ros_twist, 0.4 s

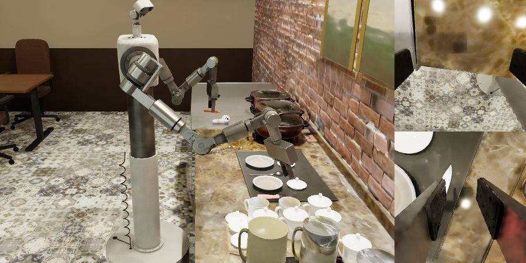R 646 -510 135, 36 -2 -93, 26 -96 12, 29. L 472 415 187, -3 0 -100, 0 -100 0, 94. Base. Head -25 49. Camera -24 -2005 922, 15 93 -34, 99 -16 0

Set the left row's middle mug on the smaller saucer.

right_twist: {linear: {x: -0.147, y: -0.221, z: 0.003}, angular: {x: -0.26, y: 0.46, z: 0.68}}
right_gripper: {position: 0.027}
left_twist: {linear: {x: 0.000, y: 0.000, z: 0.000}, angular: {x: 0.00, y: 0.00, z: 0.00}}
left_gripper: {position: 0.094}
cmd_vel: {linear: {x: 0.000, y: 0.000}, angular: {z: 0.000}}
head: {pan: 0.00, tilt: 0.00}
